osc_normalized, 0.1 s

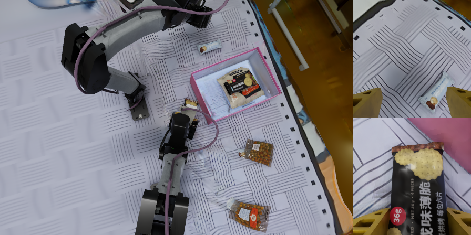R 177 87 5, 39 55 -74, 82 -58 0, 50. L 309 413 181, 53 42 -73, 70 -71 10, 62. Camera 105 -24 804, 4 15 -99, 96 -28 0

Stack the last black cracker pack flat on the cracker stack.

[-0.010, 0.001, 0.060, 0.032, -0.028, -0.003, 0.00, 0.000, 0.000, 0.000, 0.000, 0.000, 0.000, -0.33]
